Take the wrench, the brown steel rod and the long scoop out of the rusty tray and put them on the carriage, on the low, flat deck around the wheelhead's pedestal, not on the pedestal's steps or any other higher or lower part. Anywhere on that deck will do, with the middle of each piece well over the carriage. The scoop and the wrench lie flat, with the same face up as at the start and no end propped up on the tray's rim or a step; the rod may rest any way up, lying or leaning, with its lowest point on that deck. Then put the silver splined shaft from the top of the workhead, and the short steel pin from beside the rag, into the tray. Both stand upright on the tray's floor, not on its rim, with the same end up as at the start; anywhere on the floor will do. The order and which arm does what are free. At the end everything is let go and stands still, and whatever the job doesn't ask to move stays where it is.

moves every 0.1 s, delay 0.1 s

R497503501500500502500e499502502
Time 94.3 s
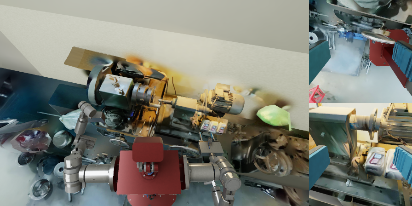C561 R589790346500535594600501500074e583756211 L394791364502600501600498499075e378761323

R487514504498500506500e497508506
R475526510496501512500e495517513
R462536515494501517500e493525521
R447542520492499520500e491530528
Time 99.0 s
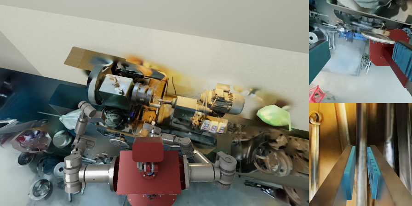C561 R489851382492589544593522472013e547759319 L395791364502600501600498499075e378761323

R500500501500500500495
hold
R500494500
R500488500
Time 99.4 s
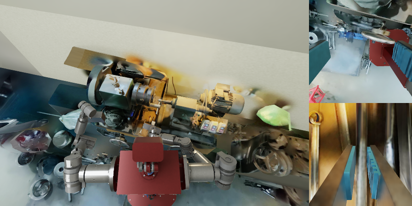C561 R489851381492590544593522472013e548759319 L395791364502600501600498499075e378761323

R501491501
R501491501
R500488501
R500486501
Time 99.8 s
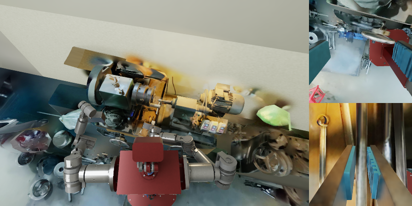C561 R489847382492589544593522472013e550758322 L395791364502600501600498499075e378761323

R501487501
R501487501
R501486501
R500491501
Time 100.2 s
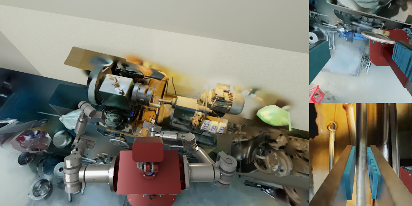C561 R489841382492589544593522472013e553756324 L395791364502600501600498499075e378761323

R500497501
hold
hold
hold
R509503499500500499490e507503501
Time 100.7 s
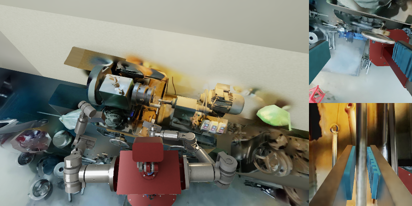C561 R489839382492589544593522472013e556757326 L395791364502600501600498499075e378761323

R531510497498498496490e525509504
R557514495497496492490e544515504
R573512493497496491490e557517501
R576507493498497491490e560515497
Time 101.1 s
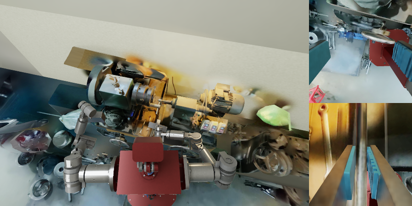C561 R506843380497591542596514476013e566760327 L395791364502600501600498499075e378761323

R567501496500498493490e552511493
R543498498500499496490e534506494
R517499499e512502498
R502500500
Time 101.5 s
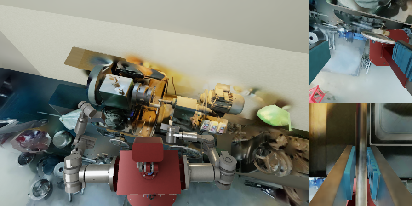C561 R529844379504591540597505478013e585764325 L395791364502600501600498499075e378761323

hold
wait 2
R501504500
R503509500
R503510500500499499490
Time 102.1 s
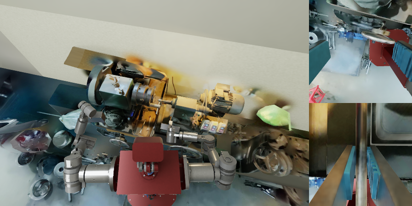C561 R529844379503591541597506478013e585765325 L395791364502600501600498499075e378761323

R501510500
R501511500
R500510500
R500510500500500500504
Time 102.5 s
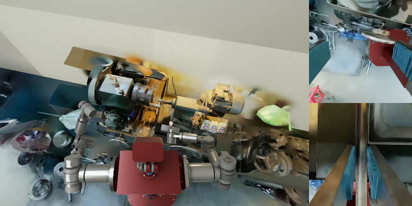C561 R530849379504591540598505479013e585766324 L395791364502600501600498499075e378761323

R500510500500500500490
R500507500500500500495
R499504500
R499503500500500500495
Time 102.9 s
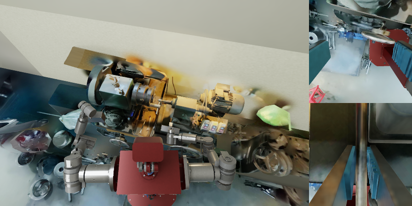C561 R530853379504591540598505479013e584767323 L395791364502600501600498499075e378761323

R500503500
R500502500
hold
R500500500500500500514
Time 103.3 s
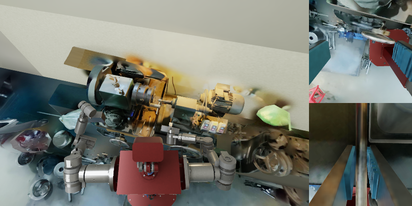C561 R530854379504591540598505479013e583767322 L395791364502600501600498499075e378761323

R500500500500500500507
hold
hold
hold
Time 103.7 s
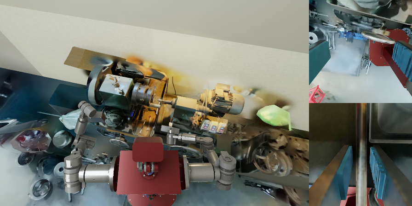C561 R530854379504591540598505479020e583767322 L395791364502600501600498499075e378761323

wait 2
R500494500
R499489500
R500489500
R499488500
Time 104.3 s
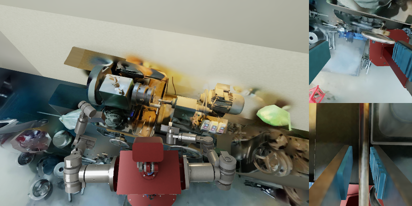C561 R529851379504591541598505480020e584766323 L395791364502600501600498499075e378761323

R498487501
R498486501
R498487501
R498490501
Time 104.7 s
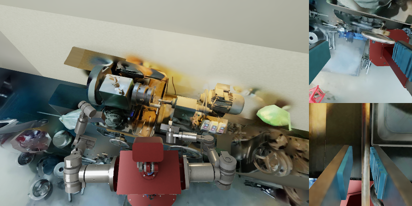C561 R529845379504591541598505479020e584765325 L395791364502600501600498499075e378761323

R497490500
R497488501
R497489501
R498494500
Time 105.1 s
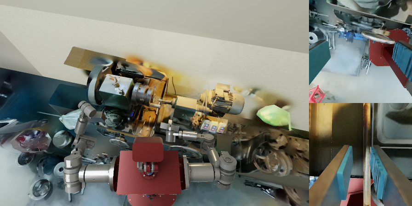C561 R528840380504591541598505479020e584763326 L395791364502600501600498499075e378761323

hold
hold
hold
R503500498e504500500
R512498490500501499500e511498501
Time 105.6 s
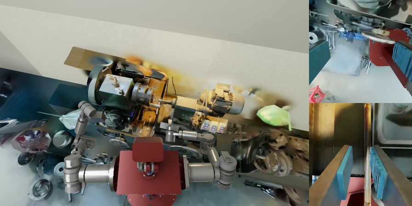C561 R527839379504591541598505480020e586762327 L394791364502600501600498499075e378761323

R522496480500503497500e519496501
R532496472499504496500e524495501
R539495466499504495500e528493500
R543494463499504494500e529492500
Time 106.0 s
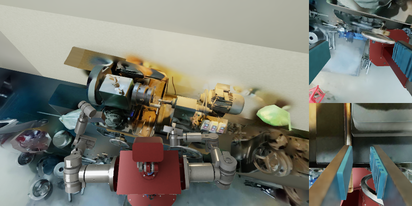C561 R538837369509591540597501475020e593761327 L395791364502600501600498499075e378761323

R544493462498505495500e528492498
R540492465498505496500e526492497
R532492472499503496500e519493498
R520495483499502497500e511496499
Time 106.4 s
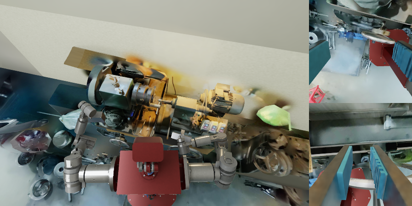C561 R555834354518591537595494468020e604758326 L395791364502600501600498499075e378761323

R508498494e504499499
hold
hold
hold
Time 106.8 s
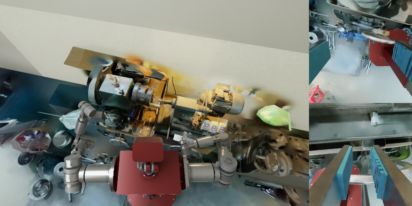C561 R559833351521591536594491467020e606757326 L394791364502600501600498499075e378762323

hold
L502503501e501501500
L506509503500498501500e505504499
L512519505499496501500e510508497
L519528507499496502500e514511496
L524536509500495503500e518513494
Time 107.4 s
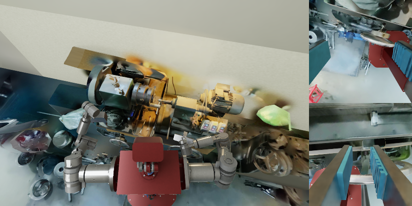C561 R559833351521591536594491467020e606757326 L399799366500600501600500503075e382765322

L527542509501495504500e522516491
L531547508502497506500e525517489
L535550508504498507500e528517488
L538549507507500508500e530517485
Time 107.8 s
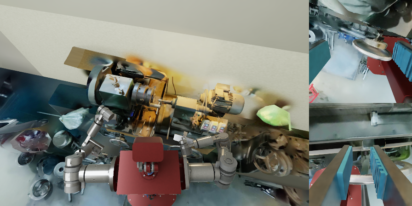C561 R559833351521591536594491467020e606757326 L410816370492600503599507509075e390770318

L543546506509503508500e532516483
L549542505511506506500e533515481
L554535505513509505500e533513479
L560527504514512504500e533510479
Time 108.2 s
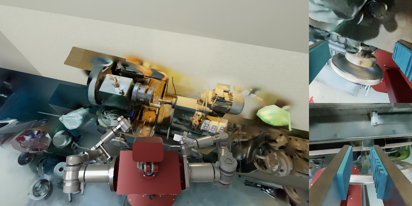C561 R559833351521591536594491467020e606757326 L429835373482597519598517506075e404777311

L567519502515514502500e532508479
L570511500516514499500e529506479
L571503497515515497500e526504480
L569496494514515497500e524502483
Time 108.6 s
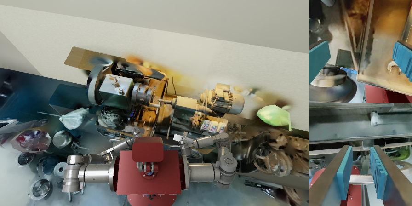C561 R559833351521591536594491467020e606757326 L462842374489588547597519487075e419780302

L563492492512514497500e521500486
L552491492510512497500e517500488
L539492493507508497500e512500491
L523495495504505498500e507499495
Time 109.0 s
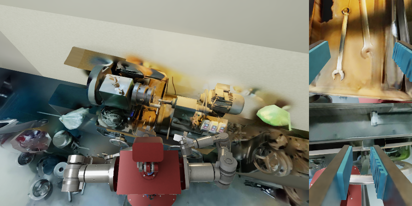C561 R559833351521591536594491467020e606757326 L483839372500580560595518475075e426781297

L508498498e502500498
hold
hold
hold
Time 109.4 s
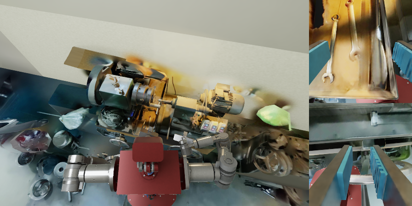C561 R559833351521591536594491467020e606757326 L487838371504578562594518472075e427780296

hold
L501505500500499500480
L502510499499499500480
L503511498500500500471
L504511498500500500476e510501485
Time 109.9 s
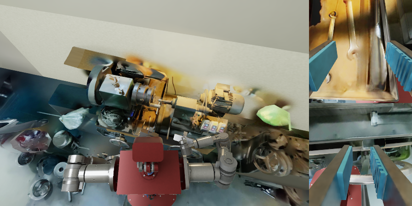C561 R559833351521591536594491467020e606757326 L488841371503579562594518473050e428780295

L503511498500500500491e511501483
L502511498
L502511499
L502511500
